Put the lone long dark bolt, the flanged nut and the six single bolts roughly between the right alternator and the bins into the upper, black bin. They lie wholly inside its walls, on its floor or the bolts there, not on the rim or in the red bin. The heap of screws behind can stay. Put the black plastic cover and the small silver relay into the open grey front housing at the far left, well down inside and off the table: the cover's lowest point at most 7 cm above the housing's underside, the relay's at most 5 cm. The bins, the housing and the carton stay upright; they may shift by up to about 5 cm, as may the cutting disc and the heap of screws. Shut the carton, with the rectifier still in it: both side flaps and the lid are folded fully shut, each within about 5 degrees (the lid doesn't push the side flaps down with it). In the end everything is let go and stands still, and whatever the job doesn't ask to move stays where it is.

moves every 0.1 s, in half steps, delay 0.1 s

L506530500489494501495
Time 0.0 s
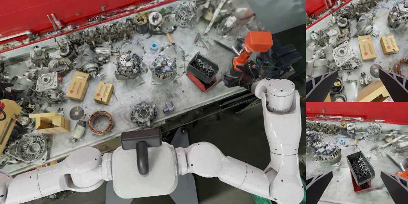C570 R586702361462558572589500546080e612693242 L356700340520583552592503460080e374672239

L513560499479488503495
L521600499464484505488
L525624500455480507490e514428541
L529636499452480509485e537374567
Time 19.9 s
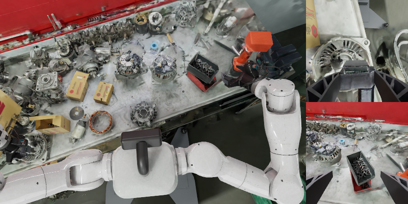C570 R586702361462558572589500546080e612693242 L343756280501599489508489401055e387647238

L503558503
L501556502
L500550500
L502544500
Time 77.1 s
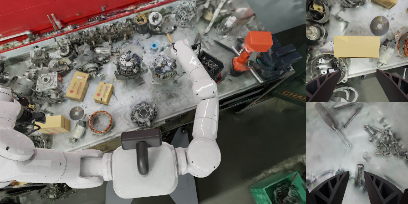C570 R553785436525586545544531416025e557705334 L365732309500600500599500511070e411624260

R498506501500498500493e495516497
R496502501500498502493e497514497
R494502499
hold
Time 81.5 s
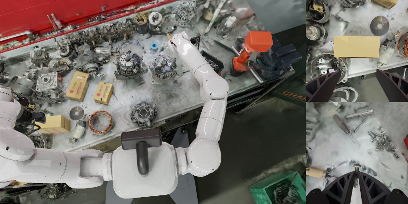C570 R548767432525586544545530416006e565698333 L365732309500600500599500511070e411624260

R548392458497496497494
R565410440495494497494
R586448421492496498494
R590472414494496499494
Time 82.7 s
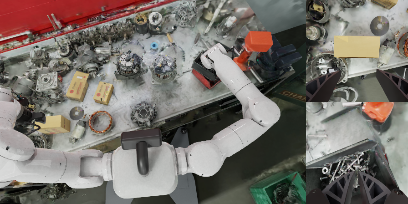C570 R584754397526590535553518417007e604688304 L365732309500600500599500511070e411624260

R500502498500500500508
hold
hold
hold
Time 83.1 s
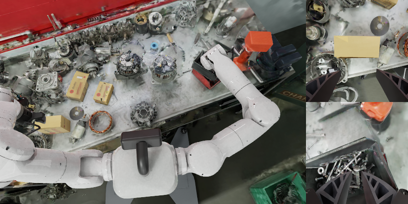C570 R584755396526590535553517417016e604688304 L365732309500600500599500511070e411624260

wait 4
R500476500
R498450500
R475428510500498500500
R455424515500496500500
R412450529498490501508
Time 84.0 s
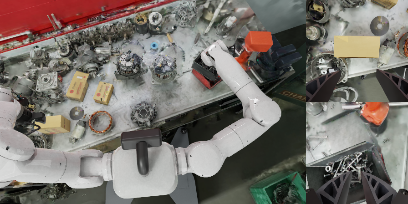C570 R582746396526590534553516416016e603686306 L365732309500600500599500511070e411624260

R385480537495486503508
R370498539496484501510e428472570
R375504538496486501507e423474567
R404530529484490500506
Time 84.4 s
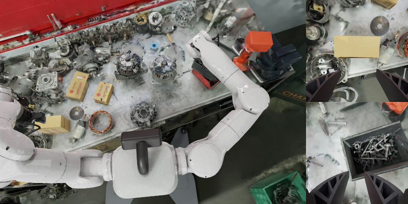C570 R559742403522592533560514421027e592682318 L365732309500600500599500511070e411624260

R426556522475494502500
R462576511469498500500
R483582502467498500500
R500576502480500499500
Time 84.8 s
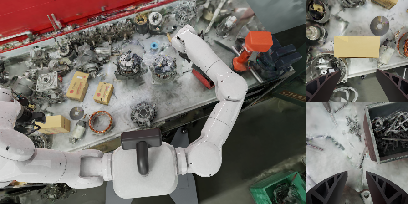C570 R547754406519597517563501422031e577684329 L365732309500600500599500511070e411624260

R500568502494502499500
R501558502e493544502
R504552501e496544501
R498546500
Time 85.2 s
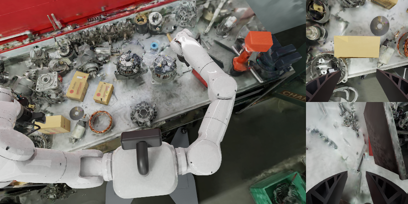C570 R548766407521597511562495422031e571691331 L365732309500600500599500511070e411624260

R500540500
R498522500
R498506500
hold
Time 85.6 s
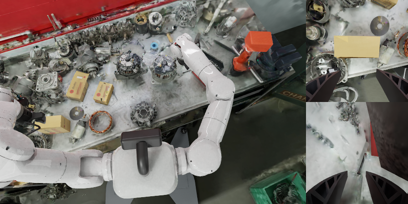C570 R548774406520597511562496422031e571696331 L365732309500600500599500511070e411624260

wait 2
R500512500
R500526500
R501538496
R501540494
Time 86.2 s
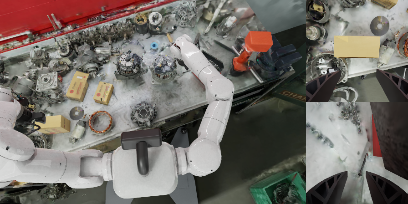C570 R548777407520597511563496422031e570697331 L365732309500600500599500511070e411624260

R503536495
R505532495e499528498
R505530497e497528497
R501528496
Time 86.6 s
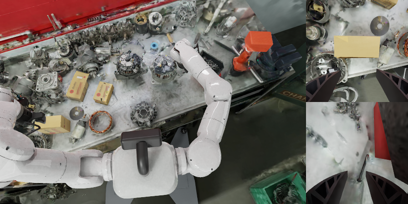C570 R549783406521597511563496422031e570701331 L365732309500600500599500511070e411624260

R502520500
R498514500
R498508500500498500468
R498504500500498500468
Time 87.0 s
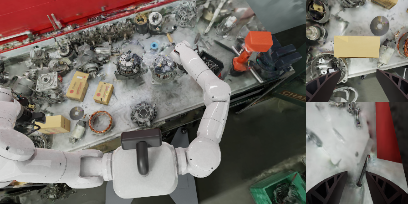C570 R549787406520597511562496422031e569703331 L365732309500600500599500511070e411624260

R500502498498500500482
R500502498498500500493
R500502498498500500493
R499502498500500500493
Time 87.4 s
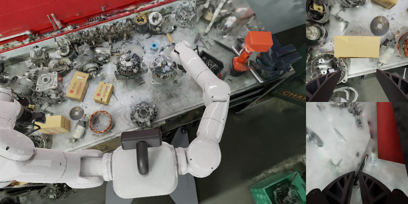C570 R549787406520597511563496422007e569703331 L365732309500600500599500511070e411624260

R497486497
R496468499
R497446505
R496436509
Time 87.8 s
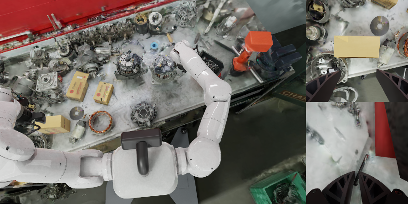C570 R548784405521597510563495423007e570702331 L365732309500600500599500511070e411624260

R495434511
R496434509
R495434505
R493434504
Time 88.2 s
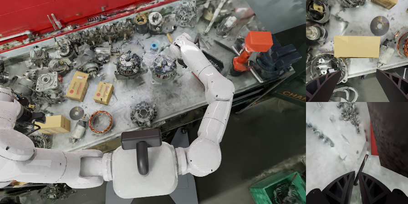C570 R548773406521597510563495422007e571697331 L365732309500600500599500511070e411624260

R495440503
R495442503
R500464502
R499484504
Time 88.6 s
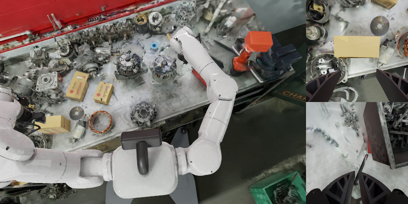C570 R547761406521597511563495422007e572693331 L365732309500600500599500511070e411624260

hold
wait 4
R501472502516500500493
R501446502532498502493
R513412499541494502493
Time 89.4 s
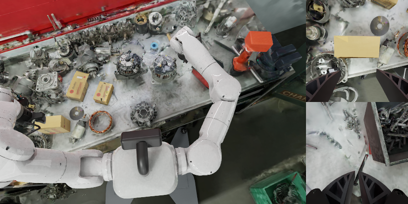C570 R547759407521597515563499422007e574691330 L365732309500600500599500511070e411624260

R521394497543492501493
R552402491527486501493
R579424481506482500493e565460440
R602472479500484500493e564474436
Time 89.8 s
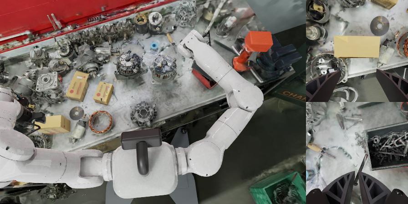C570 R551740406518590540568518429007e590686320 L365732309500600500599500511070e411624260

R611512477500484500493
R591568476494488500493
R562596485493492502493
R530596487481494503493
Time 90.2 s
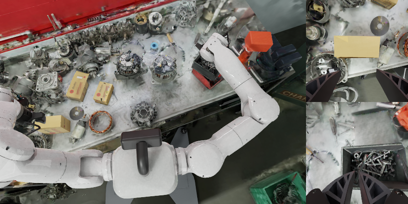C570 R571743402511590541577519438007e602685308 L365732309500600500599500511070e411624260

R517576492472498505493
R500538502483500504514
R500514500494500500511
R500502500500500500508
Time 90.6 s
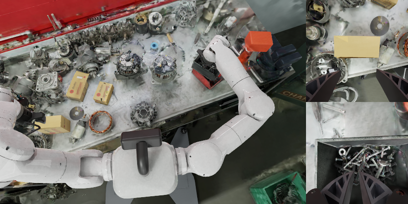C570 R574755401508595529577513438009e600687310 L365732309500600500599500511070e411624260

hold
hold
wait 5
R498474500500490500500
R496446499502480499500
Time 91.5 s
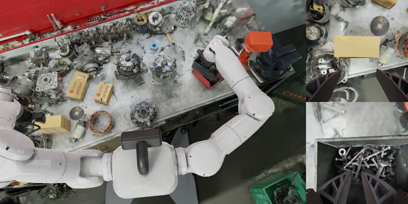C570 R574755401507595529578512439016e600687310 L365732309500600500599500511070e411624260

R467414494509464496500
R438402484512452495500
R406420474511456499500
R389446466506466500500
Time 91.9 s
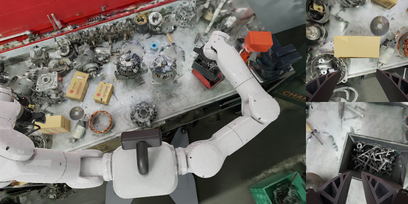C570 R566740398502594535592512462016e602683308 L365732309500600500599500511070e411624260

R376474458504470499500
R370486459504472499500e479470519
R371494457502472499500e473466526
R375498458503472497500
